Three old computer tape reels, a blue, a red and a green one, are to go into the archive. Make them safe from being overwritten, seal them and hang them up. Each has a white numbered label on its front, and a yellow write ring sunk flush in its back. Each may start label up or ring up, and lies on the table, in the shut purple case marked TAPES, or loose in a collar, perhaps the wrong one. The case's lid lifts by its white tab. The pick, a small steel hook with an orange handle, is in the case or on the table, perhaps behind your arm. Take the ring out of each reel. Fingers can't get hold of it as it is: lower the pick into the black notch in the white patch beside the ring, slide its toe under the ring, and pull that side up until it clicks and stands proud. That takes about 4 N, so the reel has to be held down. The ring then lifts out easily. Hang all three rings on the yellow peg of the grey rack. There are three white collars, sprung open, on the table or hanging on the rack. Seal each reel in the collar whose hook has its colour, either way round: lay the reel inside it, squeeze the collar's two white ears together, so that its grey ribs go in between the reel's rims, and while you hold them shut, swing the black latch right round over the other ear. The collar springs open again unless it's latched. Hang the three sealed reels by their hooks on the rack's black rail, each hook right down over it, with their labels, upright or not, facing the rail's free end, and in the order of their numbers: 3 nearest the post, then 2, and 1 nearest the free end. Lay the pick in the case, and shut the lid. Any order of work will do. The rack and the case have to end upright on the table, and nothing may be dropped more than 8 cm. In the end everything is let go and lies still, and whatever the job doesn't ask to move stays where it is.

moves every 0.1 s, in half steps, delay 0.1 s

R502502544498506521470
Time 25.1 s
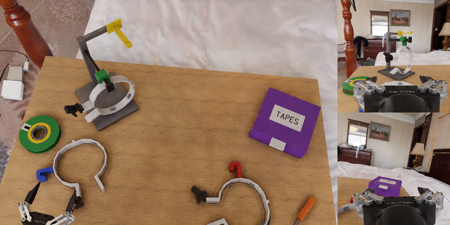C562 R577708288533505594594485468102e523690135 L427714315522510597598498478101e397684156

R502504587496510542470
R497492611503512546460e537614599
R499504610502514544464e540606613
R494528607502512540460
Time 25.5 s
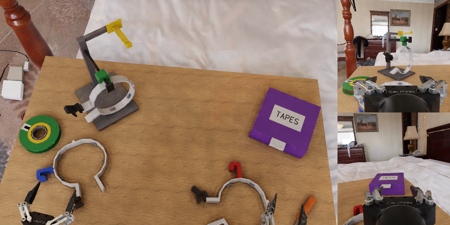C562 R578712304538518591591510460062e525704148 L427714315522510597598498478101e397684156

R499538602502514540462
R499556594499516539464e524562614
R499558592500516535477e534548605
R496570586500514533485
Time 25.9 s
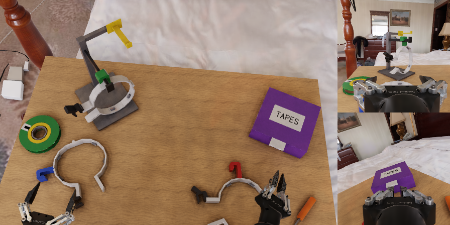C562 R578722323541530586579535450011e527720172 L427714315522510597598498478101e397684156

R500572584500514531495
R499546549499510518500e519516555
R499514518e518506519
hold
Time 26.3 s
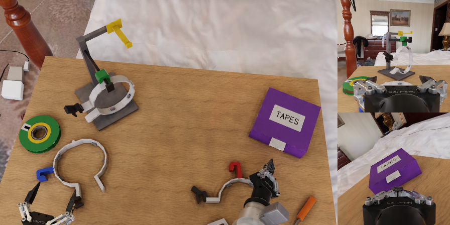C562 R579733335542537583568548444000e530725186 L427714315522510597598498478101e397684156

hold
hold
R510508522
R522518541
R527522548e563506541
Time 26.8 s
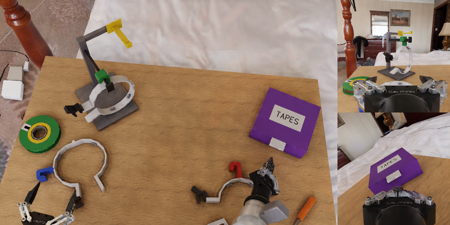C562 R579734338542537583568548444000e533725188 L427714315522510597598498478101e397684156

R527522546e574504537
R518494533
R508470519
R504440511e547496522
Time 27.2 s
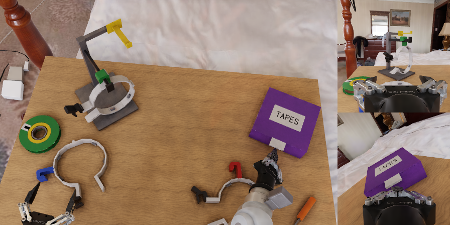C562 R584736345542538582568547444000e542726196 L427714315522510597598498478101e397684156

R506422509e559494523
R507406515
R504410520
R511414524e548492550
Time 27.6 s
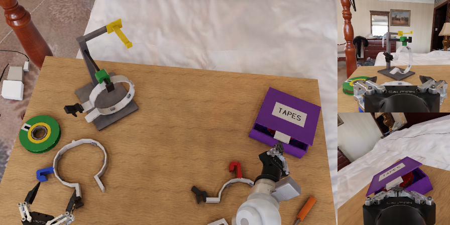C562 R585723347542538582568547443000e550725201 L427714315522510597598498478101e397684156

R513416528e561486556
R519418535
R516422540
R523430545e550476568
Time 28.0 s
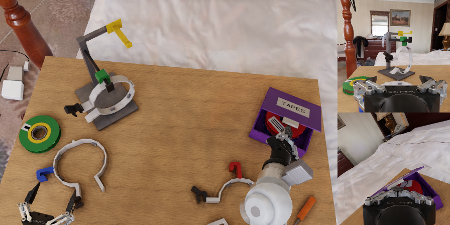C562 R588708353542538583568547444000e558723212 L427714315522510597598498478101e397684156

R525434546e564468567
R530440551
R529446556
R532454559e547460564
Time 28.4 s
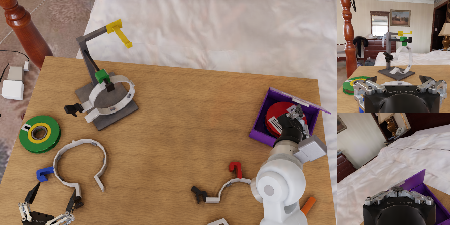C562 R592696363542537583568548444000e567718226 L427714315522510597598498478101e397684156

R534458561e554454559
R538466560
R534474561
R531484555
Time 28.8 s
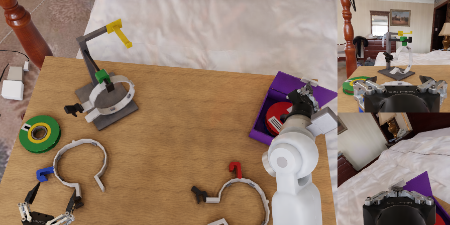C562 R599688375542537583568548444000e574710237 L427714315522510597598498478101e397684156

R527490548e529464535
R522494543e532464529
R526492540
R503492504
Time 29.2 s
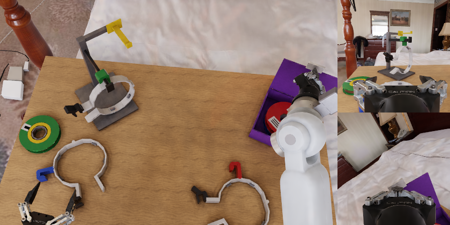C562 R604686385542537583568548444000e578704244 L427714315522510597598498478101e397684156

R485490466
R466482439498496498514e519510462
R462478428498496498505e526508454
R458486420491482487508
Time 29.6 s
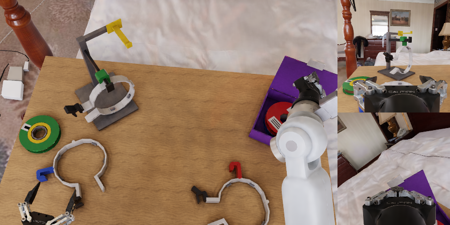C562 R601683377542538582568547444004e581704240 L427714315522510597598498478101e397684156

R452506418484466481500
R468536417477464478516e589462402
R471558424472466479513e594442407
R477578431466472480518
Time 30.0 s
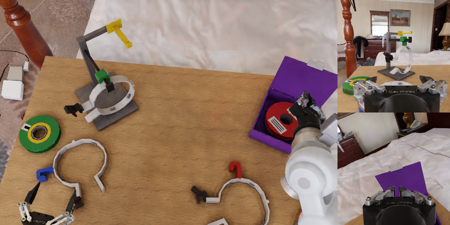C562 R593687362528545585584531455015e593700225 L427714315522510597598498478101e397684156

R476584435466478484512
R478590439465484488513e541456468
R478590439463488489508e548442483
R483582440462492491506
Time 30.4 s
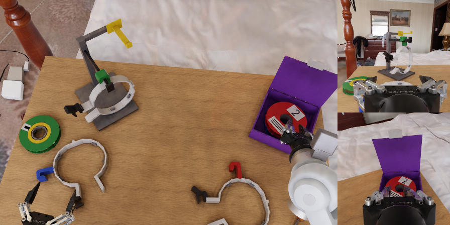C562 R588705349522563574592512463032e604691216 L427714315522510597598498478101e397684156

R477580441460494493500
R488546468477496496500e521462514
R499512494493498497500e513476506
R504498501
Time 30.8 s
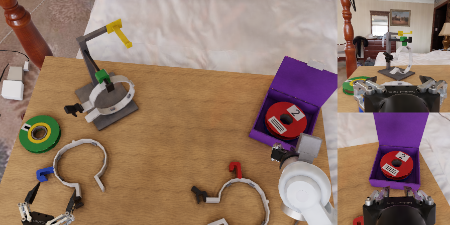C562 R585718340522577561594501465036e609683217 L427714315522510597598498478101e397684156

hold
hold
hold
R510516457498496500500
R520532415498494498500
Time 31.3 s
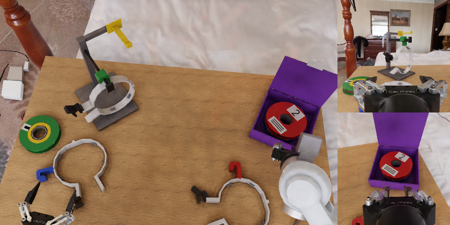C562 R585718339521577561594501465036e610681216 L427714315522510597598498478101e397684156

R530540389491504498500
R523542388488514500500e536408430
R522540392488530502500e524426457
R524542390485540505500
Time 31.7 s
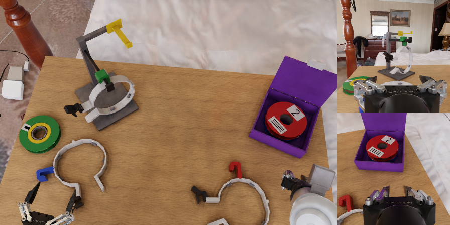C562 R591725319526580555590500457036e617668200 L427714315522510597598498478101e397684156

R516542391486550511500
R523538396488558512500
R509522439494534509500
R501506484498508502500
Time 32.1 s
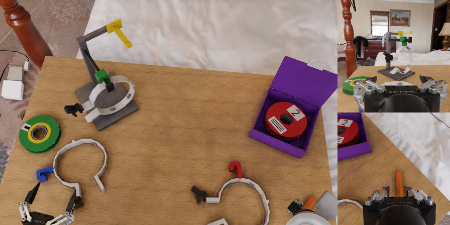C562 R596733298536586536570501428036e618664196 L427714315522510597598498478101e397684156

hold
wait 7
R512524508500494500500
R524548518500490500500
R530550511496494499500
